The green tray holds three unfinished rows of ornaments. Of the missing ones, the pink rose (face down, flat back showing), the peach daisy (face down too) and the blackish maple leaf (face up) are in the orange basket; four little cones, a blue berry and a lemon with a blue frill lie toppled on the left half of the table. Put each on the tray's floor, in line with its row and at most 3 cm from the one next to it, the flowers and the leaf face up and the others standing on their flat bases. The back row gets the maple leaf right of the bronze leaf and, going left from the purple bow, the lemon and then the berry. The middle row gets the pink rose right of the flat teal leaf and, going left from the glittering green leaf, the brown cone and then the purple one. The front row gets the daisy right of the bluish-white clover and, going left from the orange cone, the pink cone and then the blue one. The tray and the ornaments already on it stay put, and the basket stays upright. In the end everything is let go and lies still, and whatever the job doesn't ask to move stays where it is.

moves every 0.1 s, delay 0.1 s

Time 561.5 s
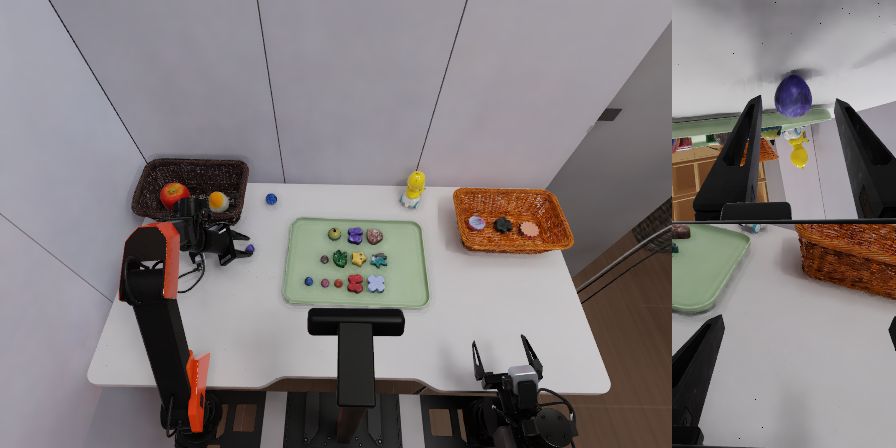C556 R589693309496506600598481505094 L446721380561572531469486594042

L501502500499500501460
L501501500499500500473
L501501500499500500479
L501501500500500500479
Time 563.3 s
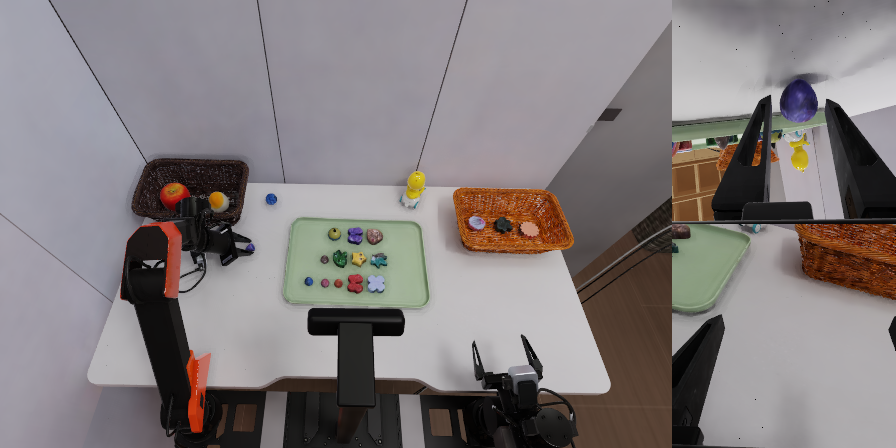C556 R589693309496506600598481505094 L446722380561573531469487594031

L501501501
L500501501501500500469
L500500500501500500469
L500500500500500500479
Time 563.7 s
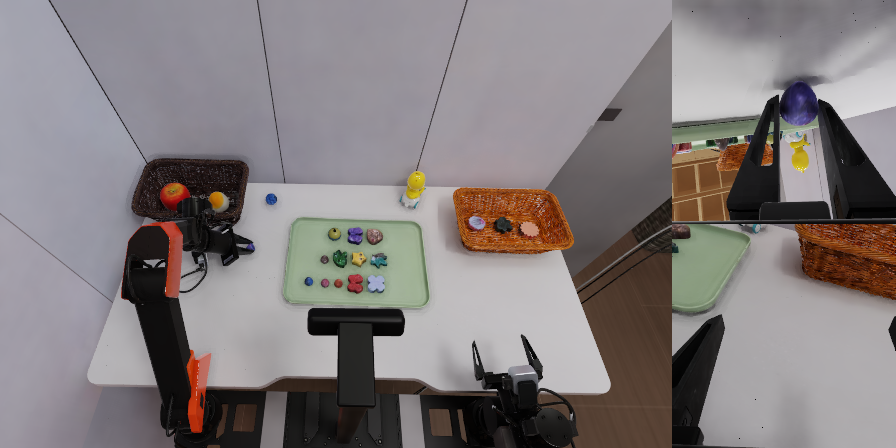C556 R589693309496506600598481505094 L447722381561573531469487594022

L500500499499500500479
L500500500500500500479
hold
hold
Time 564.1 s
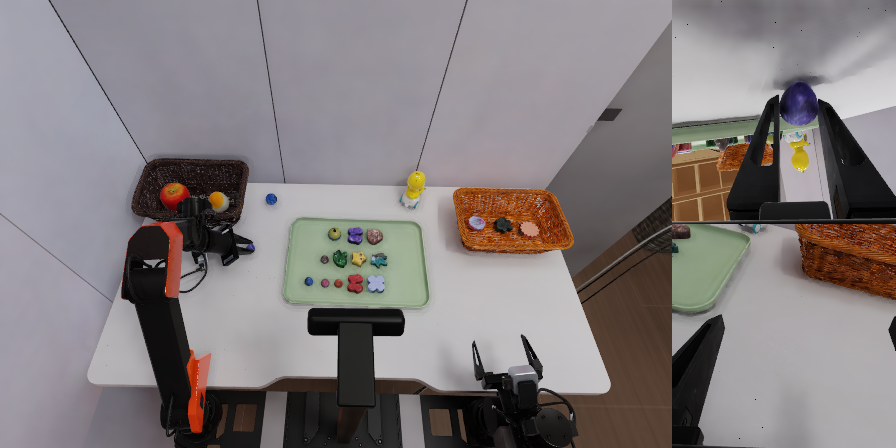C556 R589693309496506600598481505094 L447722381561573531469487594022

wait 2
L500495500
L500490500
L502489497504503502490
L503489494508506505490
L506490492511510507490
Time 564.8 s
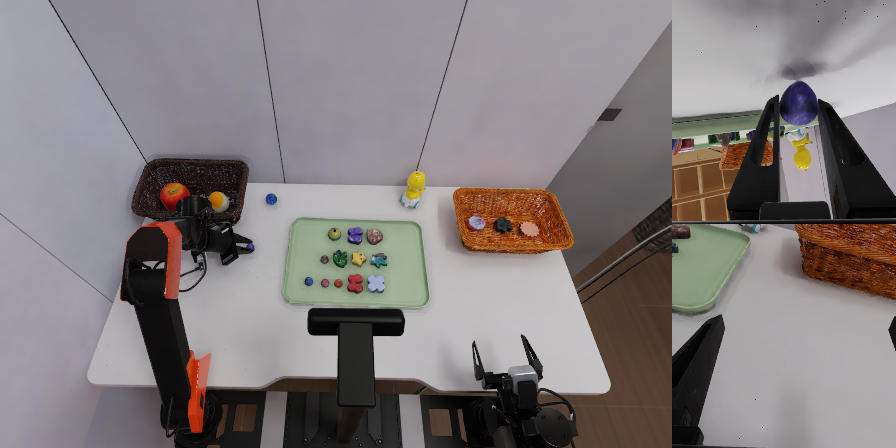C556 R589693309496506600598481505094 L447720380560574530471485595022

L507491493512512509490
L509492495512513509490
L510492496513513509490
L511493497513513509490
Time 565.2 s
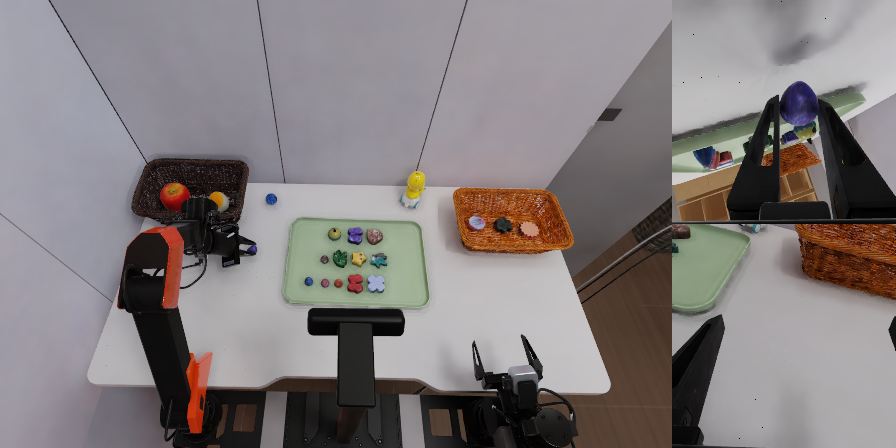C556 R589693309496506600598481505094 L450718377557576532491467594022

L512493497513514508490
L512493498513514508490
L512495498513513508490
L513495499513513508490
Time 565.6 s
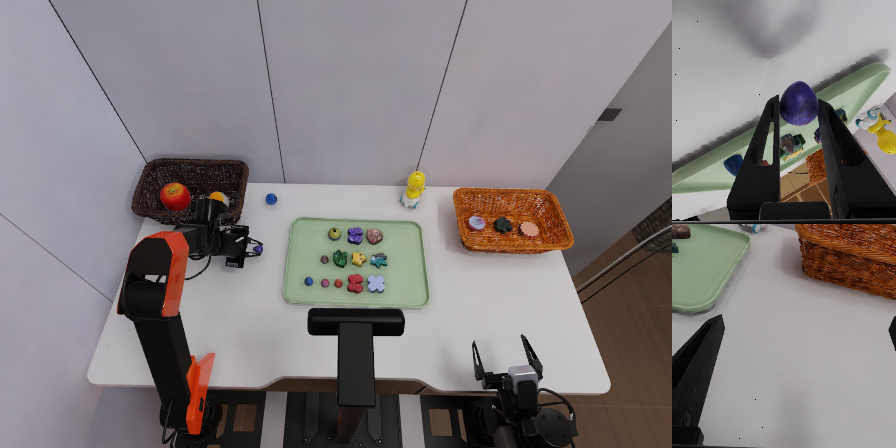C556 R589693309496506600598481505094 L454717376554577535513451586022

L513495499513513508490
L512494499513513507490
L512494498513514507490
L512495499514514507490
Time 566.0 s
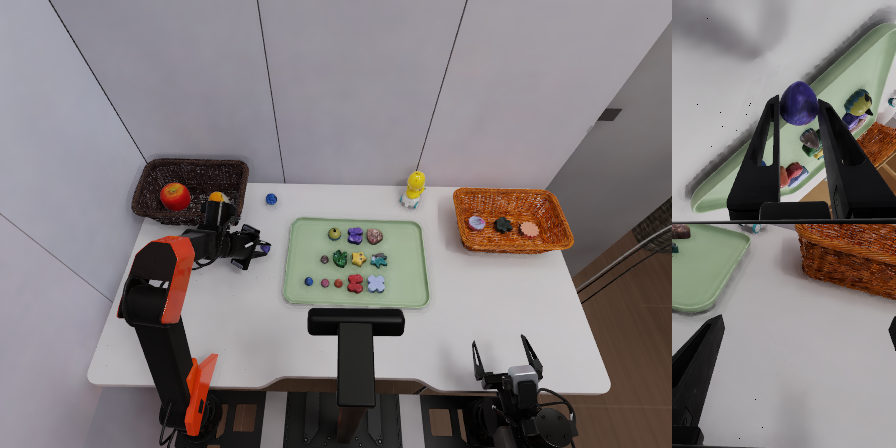C556 R589693309496506600598481505094 L459716376552576538535440572022

L512495499514513507490
L512495499513513507490
L512495499514513507490
L512495499514513507490
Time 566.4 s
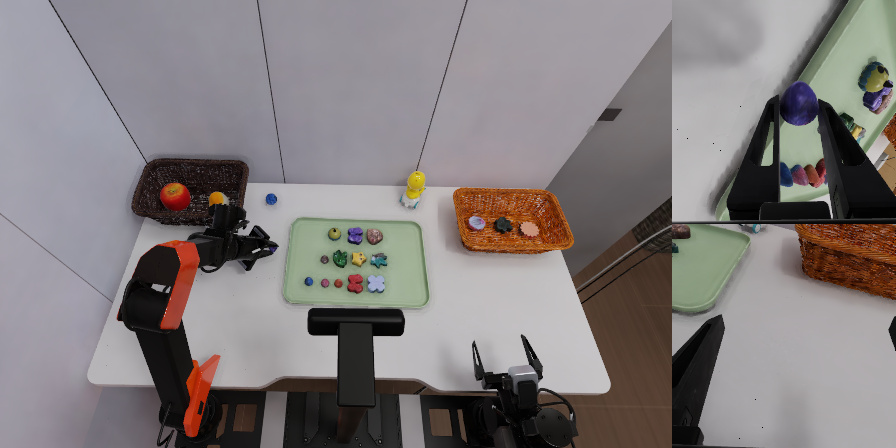C556 R589693309496506600598481505094 L464715375553574542554433551022

L512496497514513507490
L512495498514512507490
L512496498514512507490
L512496498514513507490
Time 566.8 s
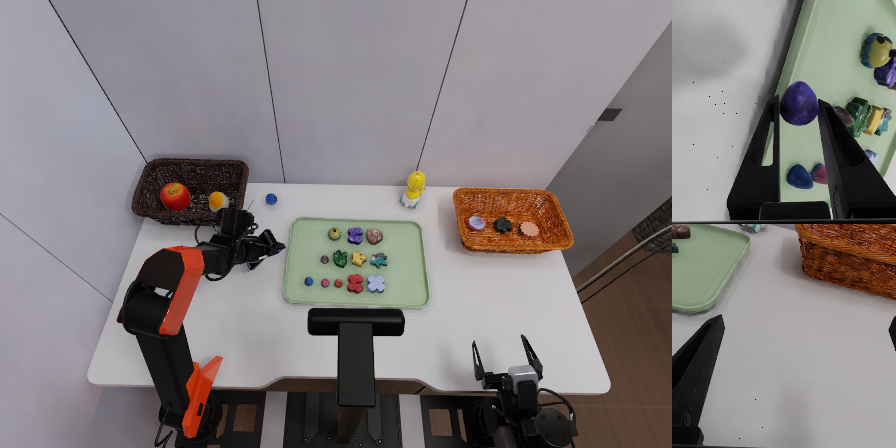C556 R589693309496506600598481505094 L469714375553570547568431526022

L512497498514513507490
L512497498514513507490
L512498498514513507490
L511499498514512506490
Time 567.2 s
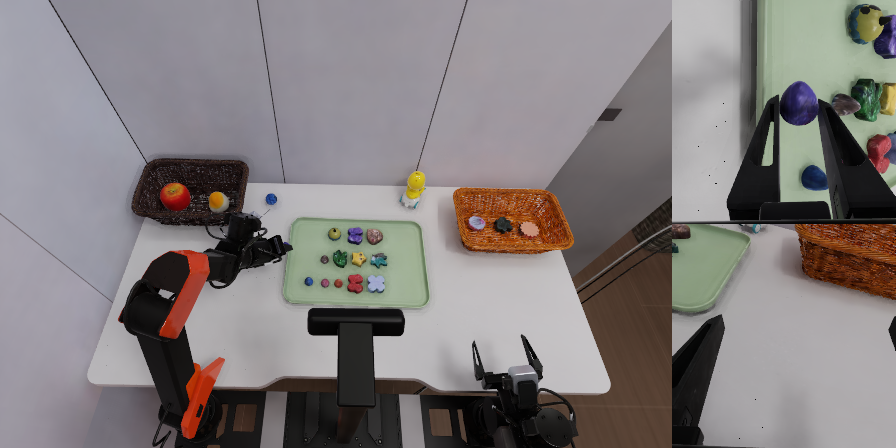C556 R589693309496506600598481505094 L474713374555566550577437498022

L511500498514512506490
L511501498513512507490
L512502498513512507490
L512504498513512508490
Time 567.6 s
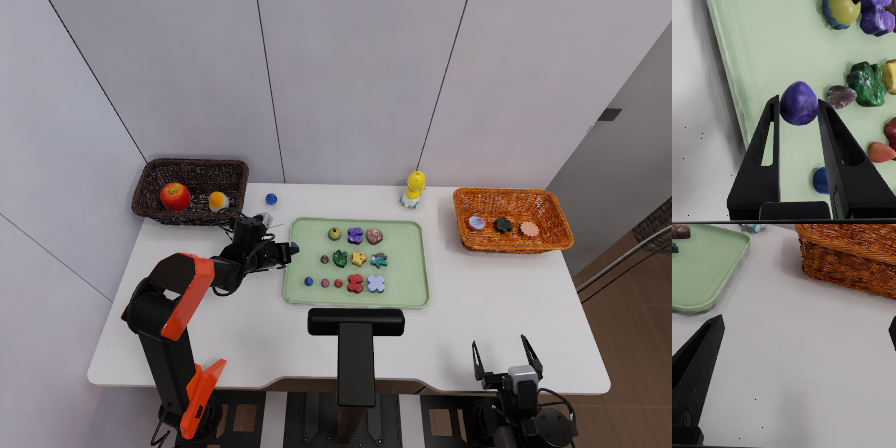C556 R589693309496506600598481505094 L478712374559561553580447472022

L511505498513512508490
L511506498513512508490
L510507498513512508490
L509509498513511508490
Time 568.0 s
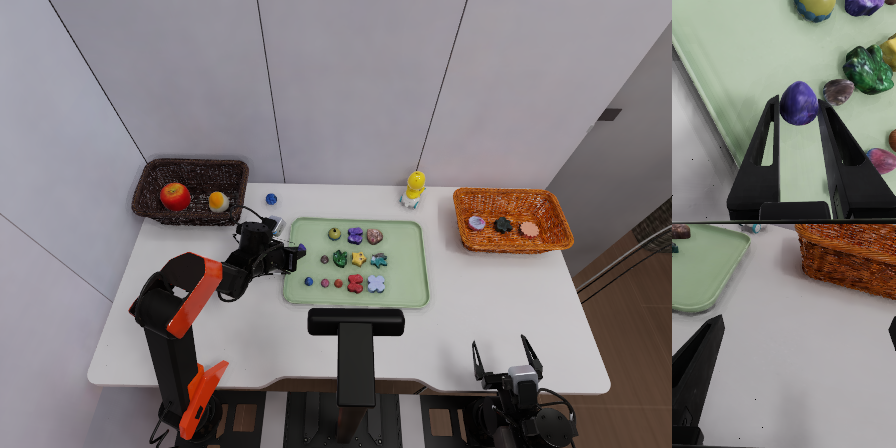C556 R589693309496506600598481505094 L483714373561557554578465449022

L509509498513511509490
L508511498513511509490
L507510498512511508490
L503508498507507506490
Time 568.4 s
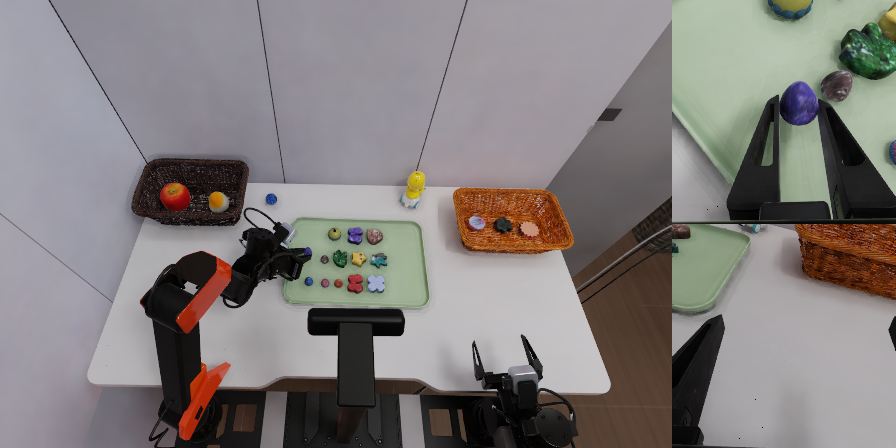C556 R589693309496506600598481505094 L486716373563554556572486432022

L503507499505505504490
L503506500507506505490
L503507499506506505490
L502508499503503502490
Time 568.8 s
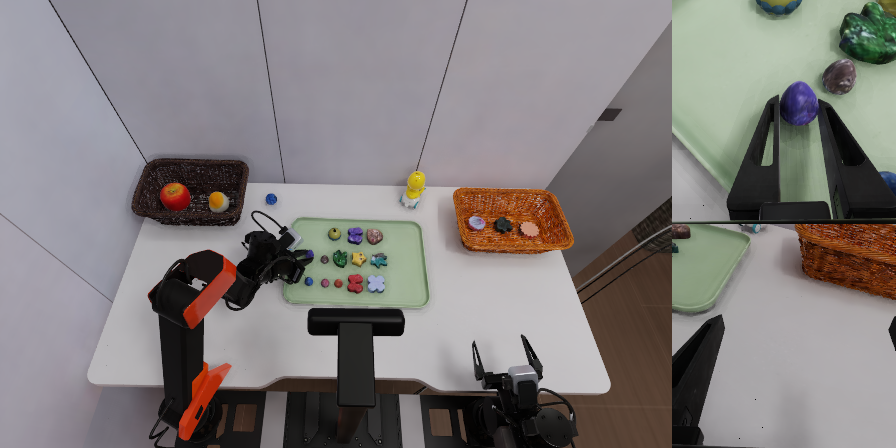C556 R589693309496506600598481505094 L487719373564553555566498425022

L501508499
L500507499
L500504499499500500514
L501501500500500500514
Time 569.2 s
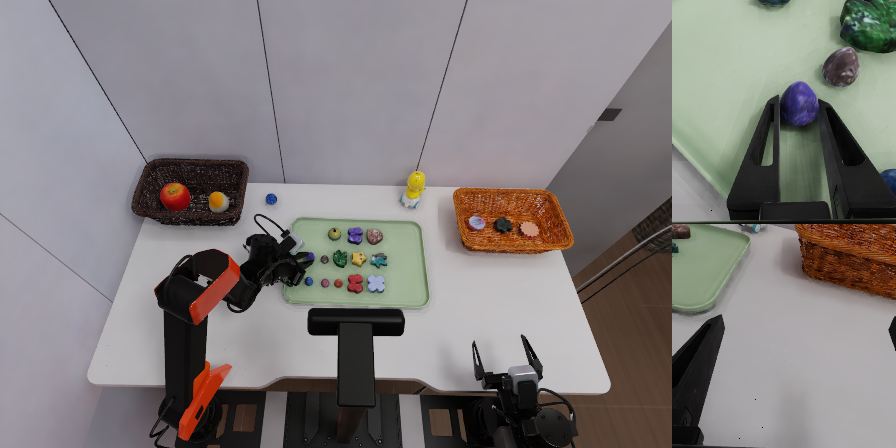C556 R589693309496506600598481505094 L487721373564553555565500424022

L501500500501500500511
hold
hold
hold
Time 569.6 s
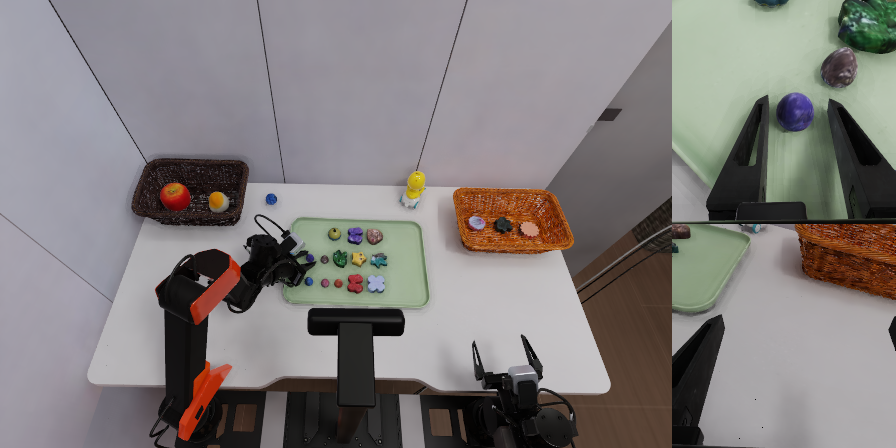C556 R589693309496506600598481505094 L488721373565553555565500424034

hold
L498495499
L497490497
L497481499496494498500
L497474502492489496500
L494472512493485497500
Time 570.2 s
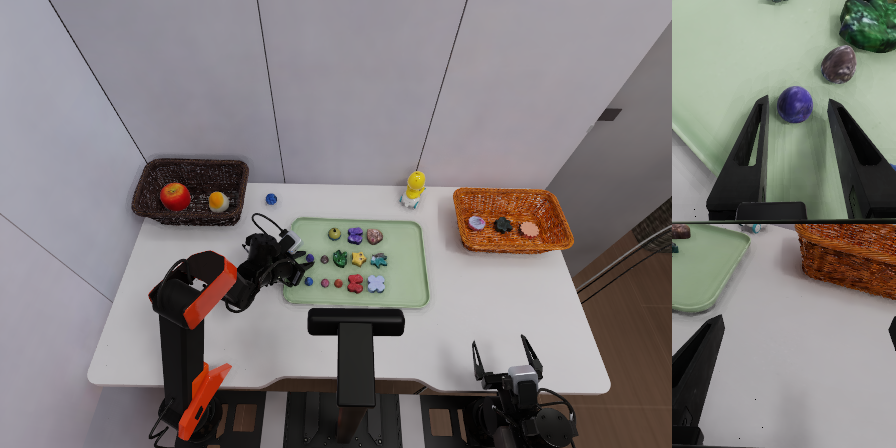C556 R589693309496506600598481505094 L486719372562556556569495428034

L488475520495483500500
L484481527495483502522
L482486531495483503522
L487490523497489502511
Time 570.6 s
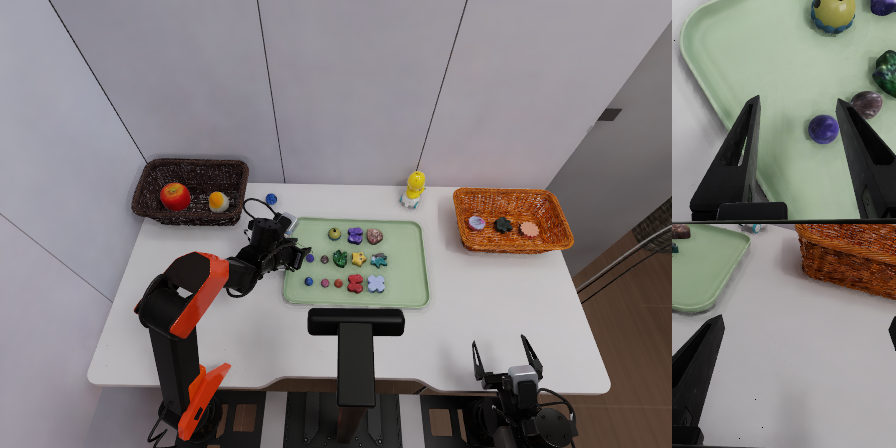C556 R589693309496506600598481505094 L482712379547562563584490447050

L486495523497490502500
L481499528496486503500
L482498528497487502500
L483499527496488502500
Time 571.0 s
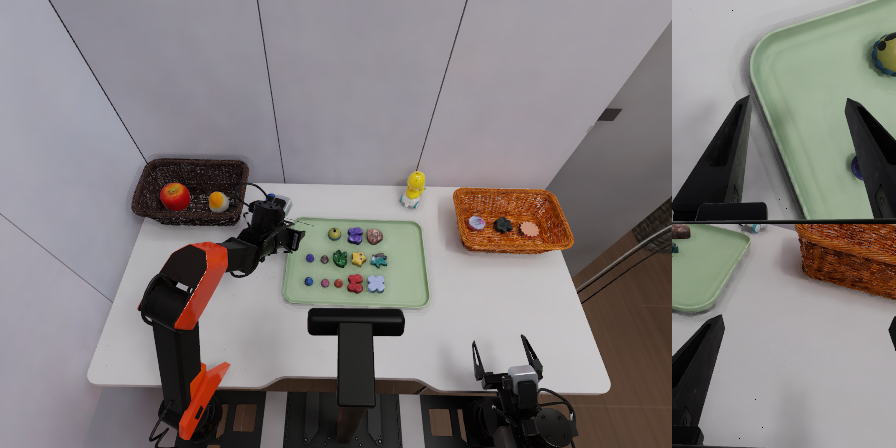C556 R589693309496506600598481505094 L476709389534566567592491463056

L480500530496486503500
L481500529497488503500
L481502529496487503500
L479502530496485503500
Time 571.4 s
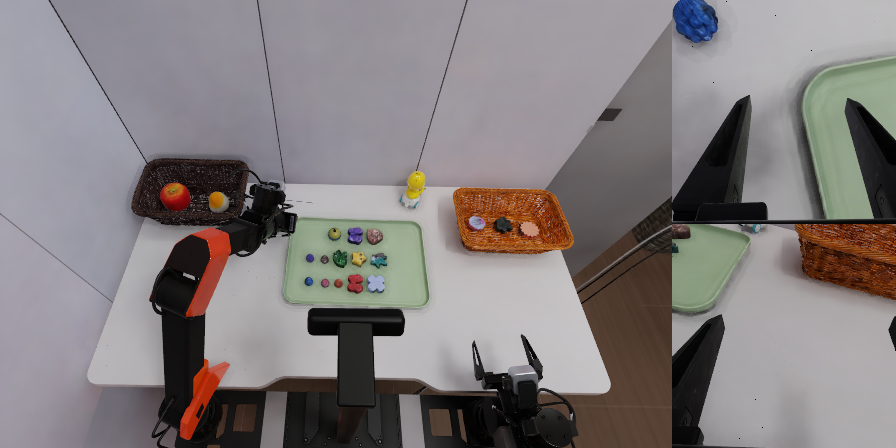C556 R589693309496506600598481505094 L469709400519570568598493480056

L483502527497488502500
L485504523497489502500
L486504520498489502500
L487503517498490502500
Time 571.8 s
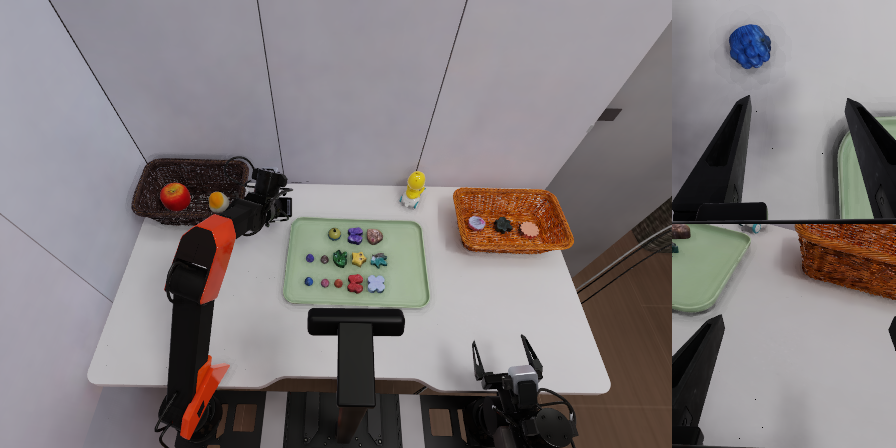C556 R589693309496506600598481505094 L463709410505573568600496497056

L489503514498492502500
L493502510499495501500
L494502508500495500500
L493502507500494501500
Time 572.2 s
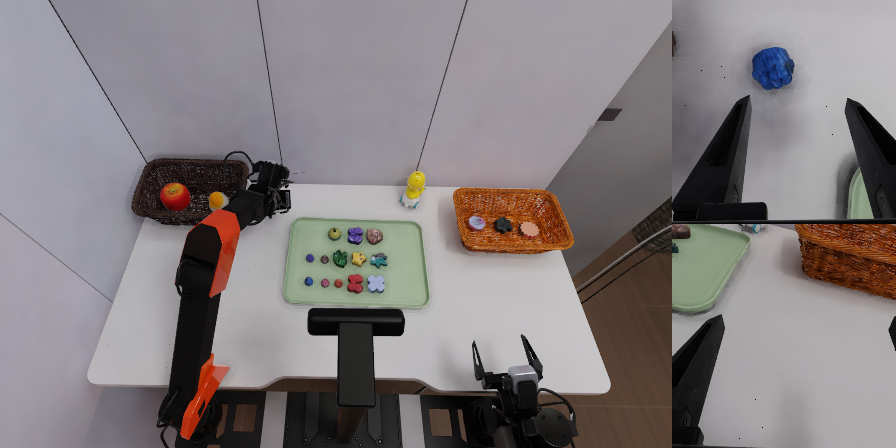C556 R589693309496506600598481505094 L460709414497575567600498507056

L492501507500493501500
L493501507500494501500
L493501507500494501500
L493501507500494501500
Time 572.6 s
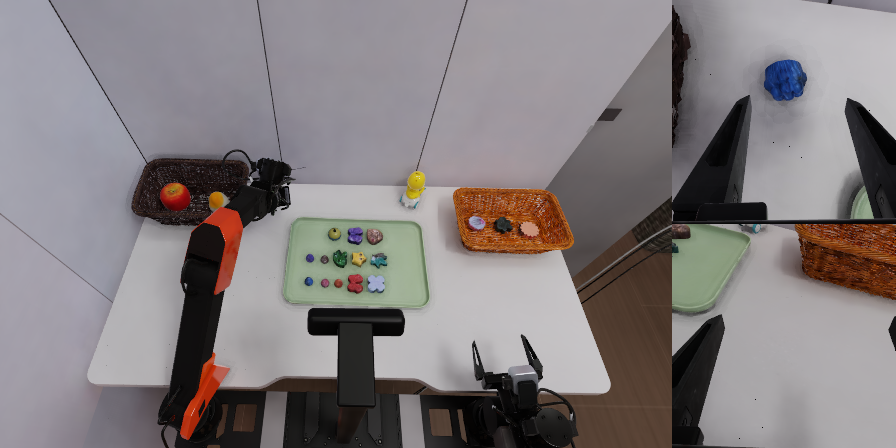C556 R589693309496506600598481505094 L458709417490574566599499515056

L495502505499496500500
L497502502
L497501501
L497499501
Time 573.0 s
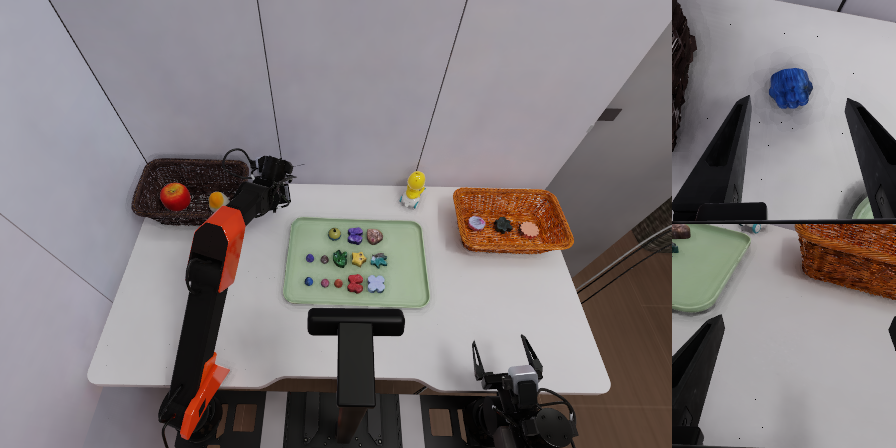C556 R589693309496506600598481505094 L457710418487575565598500519056

L497499501
L497500500
hold
hold
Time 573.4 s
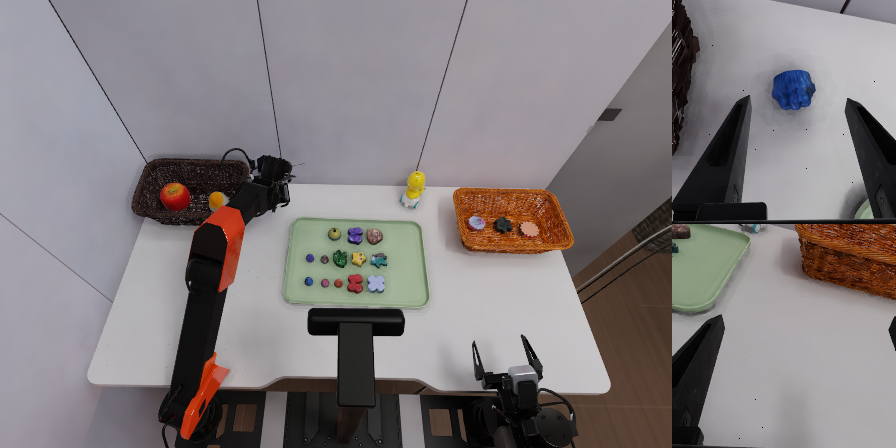C556 R589693309496506600598481505094 L457710418487575565598500519056

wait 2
L499508503501495500500
L499516505501492501500
L501518504500494501500
L503517504
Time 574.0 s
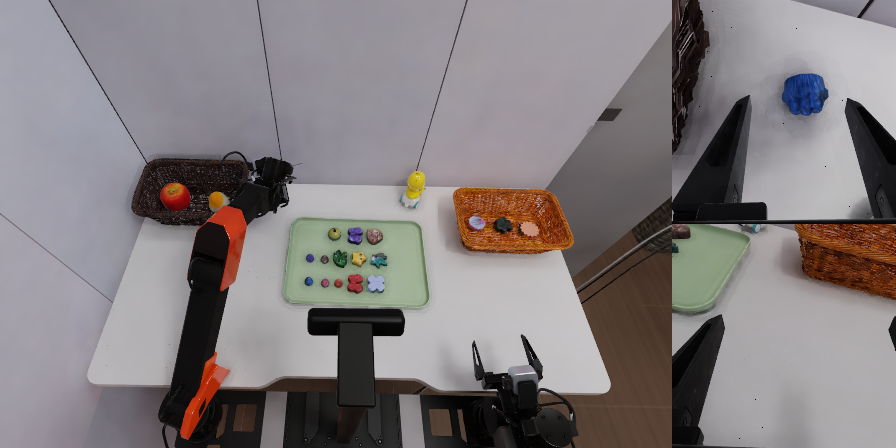C556 R589693309496506600598481505094 L455713419482574564596500527056

L502512505
L501510505
L501509504
L500510503
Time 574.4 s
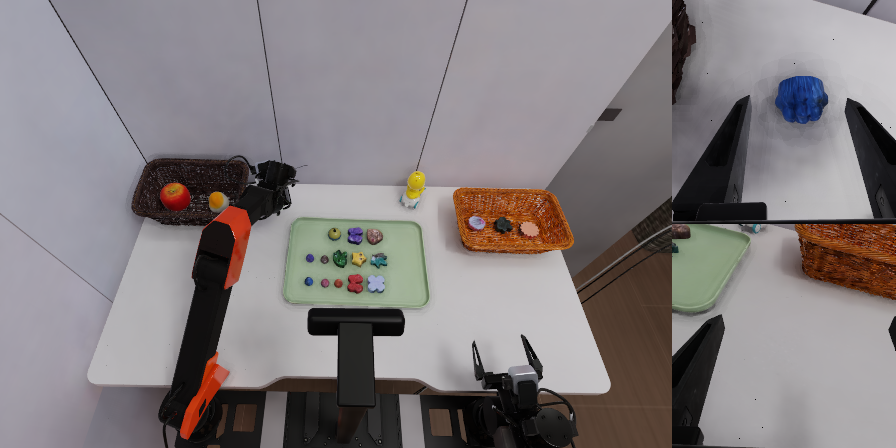C556 R589693309496506600598481505094 L455717421481574564596500529056

L500506502
L500506502
L500507503
L499507503
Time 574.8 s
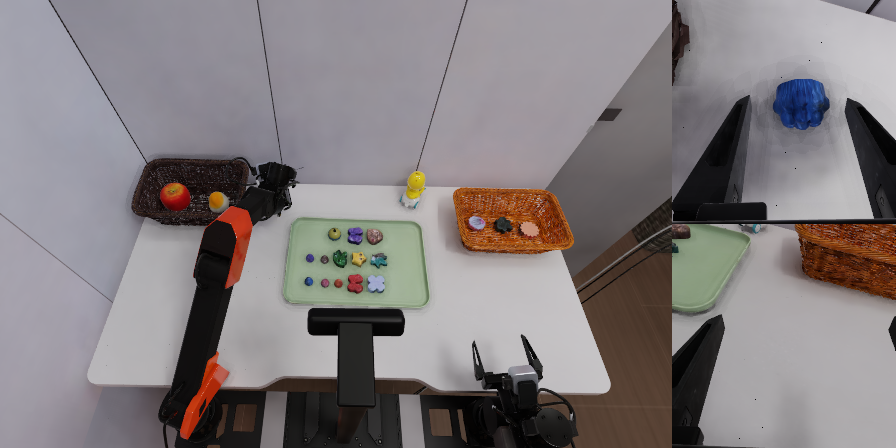C556 R589693309496506600598481505094 L455719422481574564596500529056

L500505502499500500460
L500502500499500500460
L501501500500501500460
L501501500500501500468
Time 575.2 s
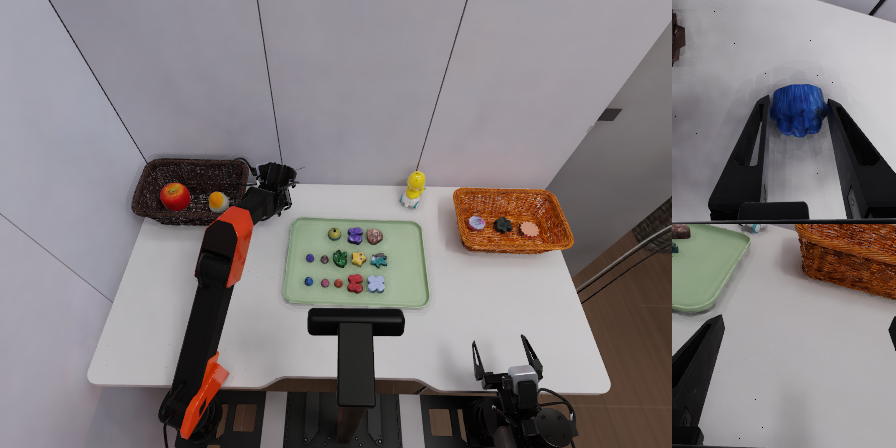C556 R589693309496506600598481505094 L455720422481574564596500529033

L501501500500500500468
L500500500500500500468
hold
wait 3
R501500504496500500463 L501495500
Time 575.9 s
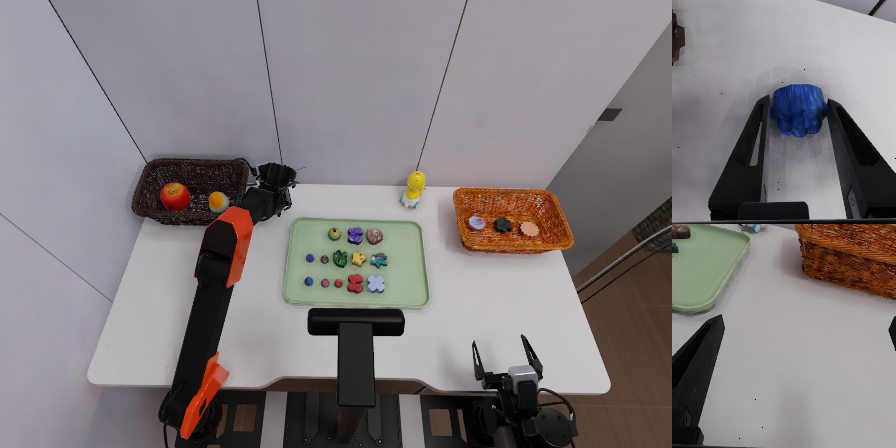C556 R589693309496506600598481505094 L455720422481574565596500529033

R502500508492501499463 L501490500
R502500515488501499477 L503488498499497493490
R503499520487501499495 L505488496499493486490
R503500524485500499500 L506489494499491484490
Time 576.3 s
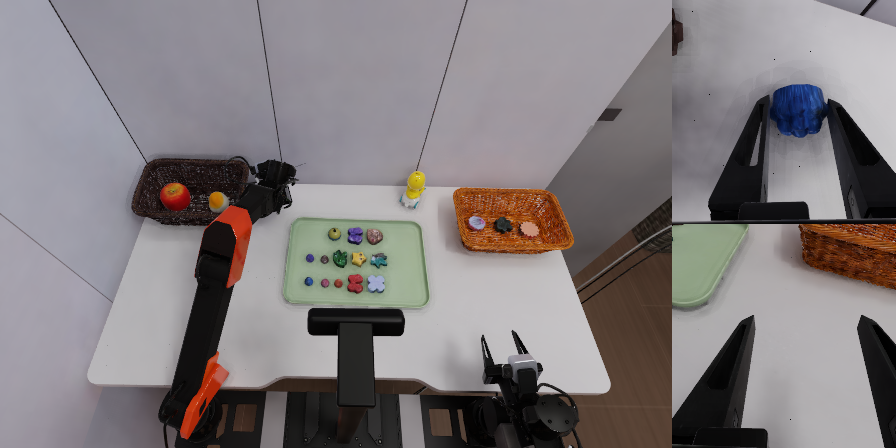C556 R590693313498516599598481505058 L456718422484576563595494531033

R499501527484500500500 L507490492498490483490
R498501518490497500500 L504491495499494490490
R503502520490498500500 L505490494499494491490
R509500525489500500500 L509491491497492486490
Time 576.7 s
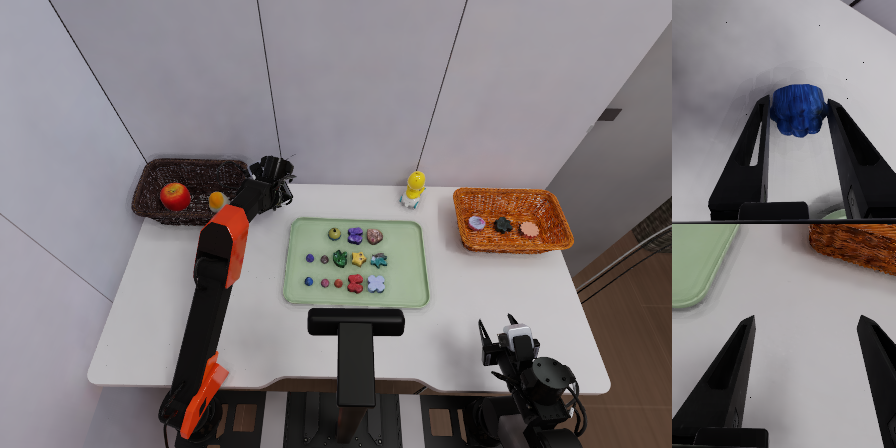C556 R589693320495531595598481512058 L459716419493581559587477543033

R517498534486503501500 L511490489496491484490
R509500536485498502500 L512489489496490485490
R508503536486497502500 L513490488496490485490
R507504536487496502500 L514491488496491485490
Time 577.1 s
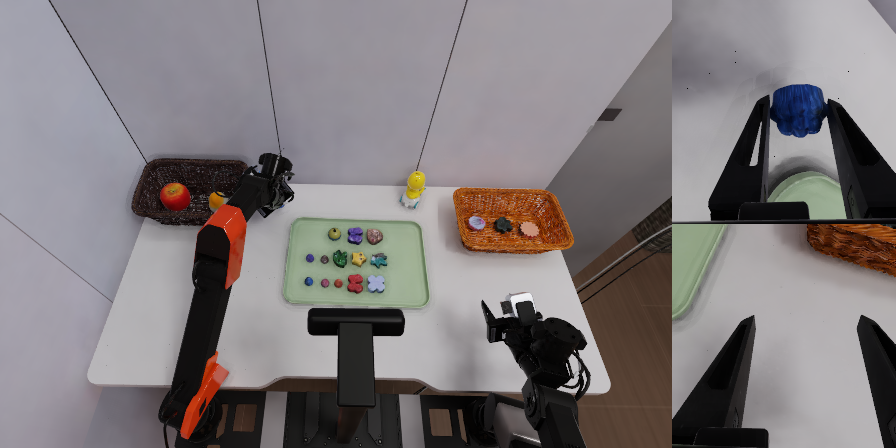C556 R593691332494544590598483514058 L463714414503585553573462557033

R508504536487497502500 L515492486494492486490
R508504536487496502500 L516493485494491487490
R508504537488496502500 L517494487494491487490
R510504538488496502500 L517494486493492486490
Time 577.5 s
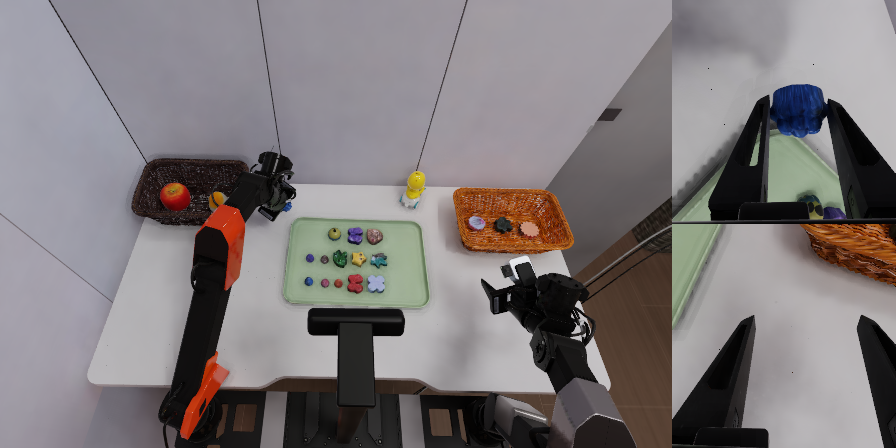C556 R595691345489557581597488522058 L469712409514588546556454570033

R509505537489496502500 L516495487492491486490
R509506537489497502500 L516496487492491487490
R509507537489496502500 L517499487492491488490
R508507537490495502500 L517502486491491488490
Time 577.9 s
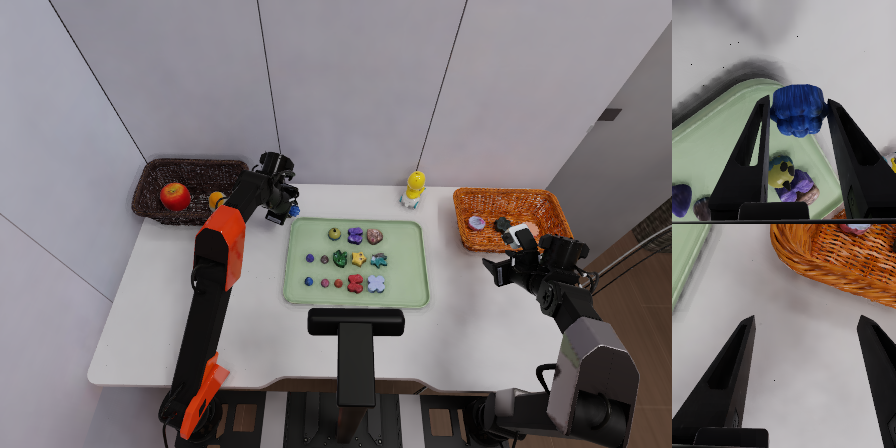C556 R599691359483567572596493529058 L475711404526589538535454582033

R509509537490496502500 L517503486489491488490
R509511536490496502500 L516503487489491488490
R509513535491496501500 L516505488489491489490
R508515534491496501500 L516507487488491489490
